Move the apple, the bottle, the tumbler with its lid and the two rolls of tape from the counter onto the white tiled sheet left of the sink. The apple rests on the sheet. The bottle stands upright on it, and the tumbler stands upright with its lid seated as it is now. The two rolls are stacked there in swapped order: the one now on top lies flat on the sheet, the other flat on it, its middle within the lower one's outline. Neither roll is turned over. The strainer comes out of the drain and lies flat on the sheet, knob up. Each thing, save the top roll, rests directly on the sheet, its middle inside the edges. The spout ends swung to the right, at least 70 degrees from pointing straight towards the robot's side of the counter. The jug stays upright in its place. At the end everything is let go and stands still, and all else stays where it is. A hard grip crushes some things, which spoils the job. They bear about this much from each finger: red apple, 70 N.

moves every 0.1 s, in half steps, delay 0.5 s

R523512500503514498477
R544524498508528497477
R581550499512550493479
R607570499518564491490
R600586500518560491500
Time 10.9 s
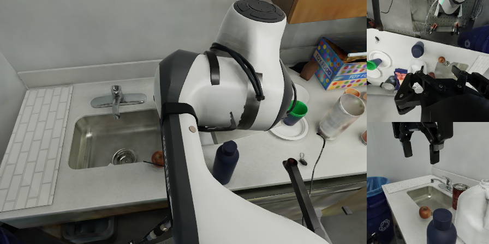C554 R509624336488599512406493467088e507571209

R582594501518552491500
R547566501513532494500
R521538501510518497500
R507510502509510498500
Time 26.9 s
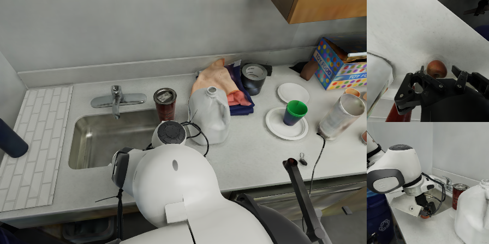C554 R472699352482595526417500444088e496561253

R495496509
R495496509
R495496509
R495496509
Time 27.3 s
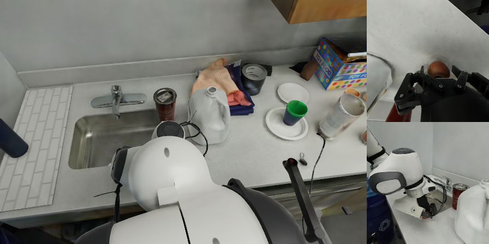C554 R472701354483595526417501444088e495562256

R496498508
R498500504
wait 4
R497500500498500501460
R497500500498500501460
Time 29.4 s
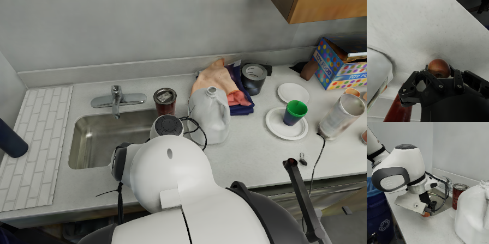C554 R471698356483595525418501443064e495562256

R326482480498494497490
R325490486498494497490
R326496490496494495490
R324498491496496495490
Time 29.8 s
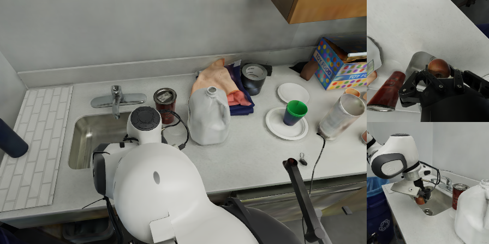C554 R452688355480595525421500439064e494561250

R323500493496496495490
R323500493496496495490
R320502492496496495490
R320502492
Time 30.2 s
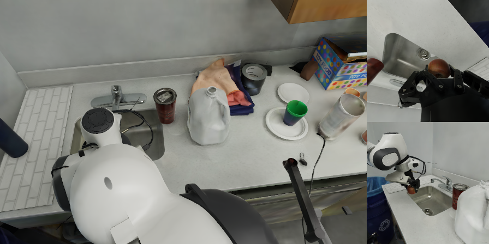C554 R428684352478594525424500435064e490561251

R319502494498498497490
R319504494
R318504496498500497490
R321510497
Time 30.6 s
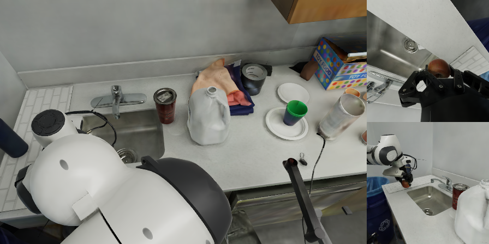C554 R397683348477594524428500431064e480564261

R325514499499502496490
R342524501
R357532504
R393546511502504496490
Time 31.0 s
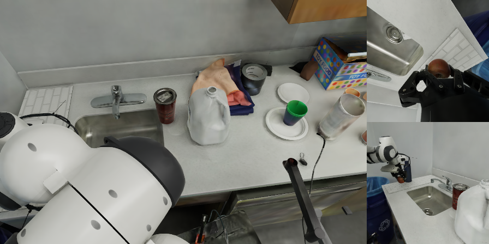C554 R370683345476595522431499428064e469569270

R424556517502506496490
R459556522502506496490
R483552524503506495490
R495536522505506496490
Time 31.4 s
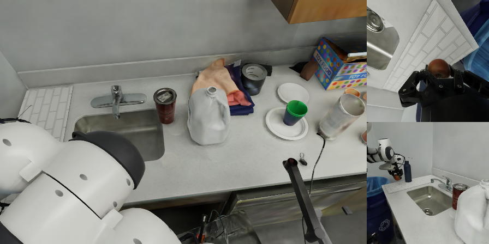C554 R344686341476595520432498426064e455577277

R498520520504506499490
R497504515506506501490
R498500514506506501490
R500500513506506501490
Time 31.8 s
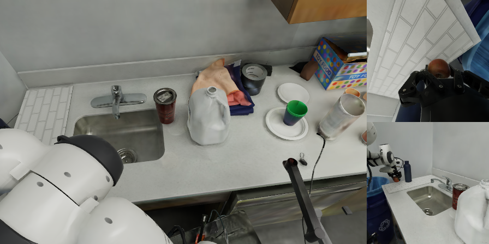C554 R333695340476595519433498426064e446586282

R500500513504506502490
R500500513504506502490
R500500513504506502490
R500500513504506502490
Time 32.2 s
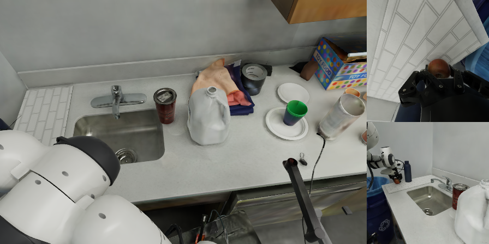C554 R332699341478596519433499426064e444589283

R500500513504506502490
R500500513504506502490
R502500512
R502500509
R502500506
R504500505
R504500505
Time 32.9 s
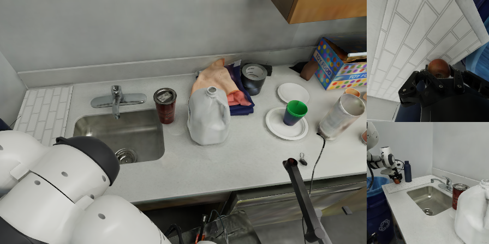C554 R332699341478595520432499427064e444589283

R502500503
hold
hold
hold
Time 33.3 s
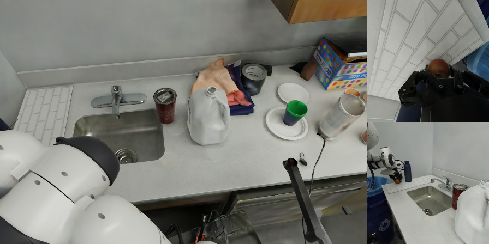C554 R332699342477595521431500428064e444590283

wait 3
R501500502499500498517
R503498500499500498517
R503498500499500498517
R502496499499500498510
R507472492
R512448486
R525416480
